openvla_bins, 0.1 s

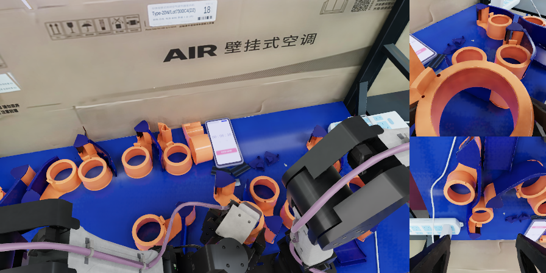R 360 89 592, -9 34 94, -97 18 -16, 62. L 85 180 639, 55 -33 76, 79 49 -36, 75. Camera 733, 0 -60 -80

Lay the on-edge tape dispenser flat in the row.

128 128 128 128 128 128 177 128 127 128 127 129 130 98
